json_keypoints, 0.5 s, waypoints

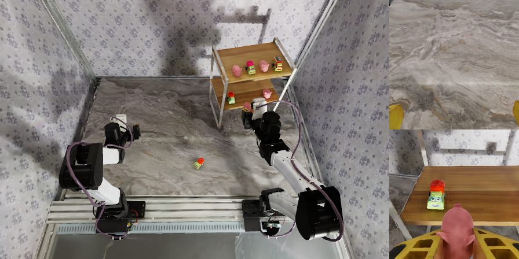R 364 -235 221, 94 21 -27, 21 -98 0, 22. L 378 329 70, 87 5 -48, 5 -100 -1, 93. Camera -167 0 959, 51 -1 -86, -1 -100 0
{"right": {"points": [251.5, -259.3, 253.9, 359.9, -214.3, 221.3, 368.7, -254.9, 221.1]}, "left": {"points": [273.4, 322.5, 127.8, 381.2, 272.1, 69.1, 375.4, 384.9, 70.4]}}

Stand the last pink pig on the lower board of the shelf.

{"right": {"points": [264.2, -273.6, 263.6, 373.5, -232.8, 229.9, 380.7, -268.6, 229.7]}, "left": {"points": [273.5, 322.5, 128.0, 381.3, 272.1, 69.4, 375.6, 384.9, 70.7]}}
